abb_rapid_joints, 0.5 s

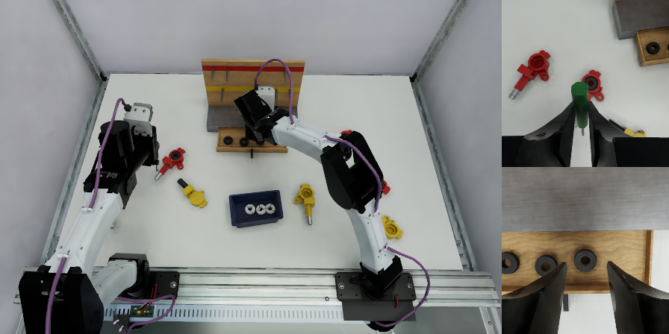R joints 39 127 99 -26 27 31, 454 -12 61, 70 -2 -72, -2 -100 1, 44. L joints -2 58 39 -9 6 3, 330 278 175, 88 -13 -47, -15 -99 -1, 15. Camera -174 16 938, 50 0 -87, 1 -100 0
T_ROB_R: MoveAbsJ [39.3,126.9,99.0,-25.6,26.7,31.1], vmax, fine, tool0;
T_ROB_R: g_MoveTo 44.0;
T_ROB_L: MoveAbsJ [-2.0,57.8,39.2,-8.8,5.9,3.3], vmax, fine, tool0;
T_ROB_L: g_MoveTo 14.6;

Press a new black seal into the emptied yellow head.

T_ROB_R: MoveAbsJ [39.2,129.3,97.3,-21.8,26.3,31.1], vmax, fine, tool0;
T_ROB_R: g_MoveTo 44.2;
T_ROB_L: g_MoveTo 0.0;
